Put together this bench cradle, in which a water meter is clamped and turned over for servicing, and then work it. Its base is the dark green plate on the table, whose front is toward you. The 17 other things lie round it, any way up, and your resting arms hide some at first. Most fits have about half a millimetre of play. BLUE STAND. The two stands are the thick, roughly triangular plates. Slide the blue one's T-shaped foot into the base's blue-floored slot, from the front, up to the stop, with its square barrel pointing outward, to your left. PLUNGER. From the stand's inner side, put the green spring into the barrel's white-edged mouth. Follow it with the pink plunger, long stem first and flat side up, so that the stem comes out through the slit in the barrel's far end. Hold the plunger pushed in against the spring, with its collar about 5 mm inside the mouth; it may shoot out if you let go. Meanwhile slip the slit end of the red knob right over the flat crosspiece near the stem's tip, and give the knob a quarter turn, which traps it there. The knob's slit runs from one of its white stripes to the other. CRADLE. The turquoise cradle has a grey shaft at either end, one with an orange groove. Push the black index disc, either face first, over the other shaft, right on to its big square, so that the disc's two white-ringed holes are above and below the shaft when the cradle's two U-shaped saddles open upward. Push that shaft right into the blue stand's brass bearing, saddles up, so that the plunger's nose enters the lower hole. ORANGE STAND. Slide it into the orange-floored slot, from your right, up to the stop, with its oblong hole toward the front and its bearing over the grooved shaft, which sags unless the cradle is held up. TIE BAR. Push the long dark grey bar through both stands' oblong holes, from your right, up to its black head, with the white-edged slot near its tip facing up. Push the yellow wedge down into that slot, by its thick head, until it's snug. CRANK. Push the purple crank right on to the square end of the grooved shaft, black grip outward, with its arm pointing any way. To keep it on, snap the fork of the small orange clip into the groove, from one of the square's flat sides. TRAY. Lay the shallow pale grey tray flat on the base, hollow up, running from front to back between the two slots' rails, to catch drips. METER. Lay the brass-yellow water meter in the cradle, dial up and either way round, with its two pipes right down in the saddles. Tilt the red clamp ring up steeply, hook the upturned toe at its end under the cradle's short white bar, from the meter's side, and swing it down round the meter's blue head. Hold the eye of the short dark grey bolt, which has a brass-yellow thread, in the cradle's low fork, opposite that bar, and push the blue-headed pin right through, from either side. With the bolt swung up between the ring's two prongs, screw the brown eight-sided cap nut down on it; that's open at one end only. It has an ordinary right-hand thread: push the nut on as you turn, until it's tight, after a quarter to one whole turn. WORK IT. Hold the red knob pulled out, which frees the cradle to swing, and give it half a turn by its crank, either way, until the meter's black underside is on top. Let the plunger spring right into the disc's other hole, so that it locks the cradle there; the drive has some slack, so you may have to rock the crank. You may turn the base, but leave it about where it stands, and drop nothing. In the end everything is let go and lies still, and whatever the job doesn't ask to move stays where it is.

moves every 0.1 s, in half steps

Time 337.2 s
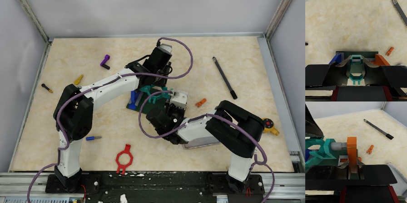C561 R521722371534525591594497466016 L500710396522573565594501467032

R495496504501498504490
R501498502501500502490
R504498500
R504498500
R503498501
R503498501
R503498501
R503498501
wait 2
R503498501
R503498501501500502514
R502498499501500502512
R502498499501500502511
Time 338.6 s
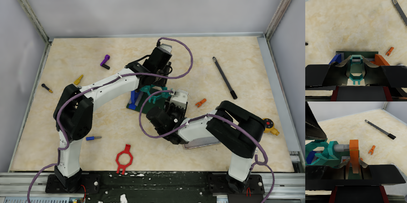C561 R520720372532524592594503466027 L500710396522573565594501467032

R510508494495500493500
R515518490491500488500
R515520490490500487500
R515520490490500487500
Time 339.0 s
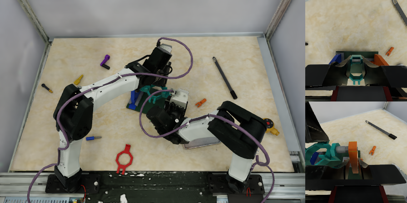C561 R519720372532524592594504467027 L500710396522573565594501467032

R513518490493500488500
R511512461492502490500
R509508434492504490500
R503492435493502492500
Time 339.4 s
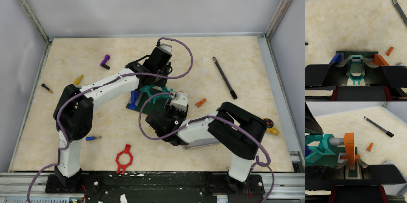C561 R520724367532528590595497468027 L500710396522573565594501467032

R492466452499502496500
R495450472498502501500
R498448477494500502500
R497452458477492507500
